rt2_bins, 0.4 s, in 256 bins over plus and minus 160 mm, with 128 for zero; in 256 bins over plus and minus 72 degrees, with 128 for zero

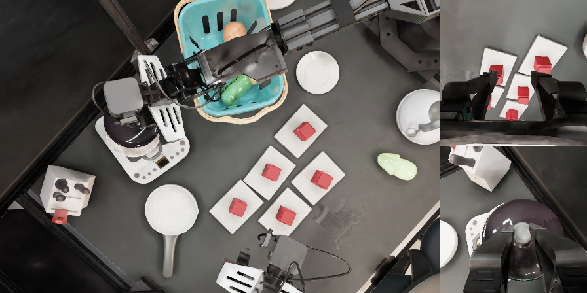R 316 118 159, 36 67 -65, 88 -47 0, 25. L -45 155 130, 8 -26 -96, 95 32 -1, 54. Camera 153 60 781, 0 -2 -100, -74 -67 1

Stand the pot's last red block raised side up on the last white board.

0 128 132 115 128 128 129 255 128 128 127 128 128 128 58
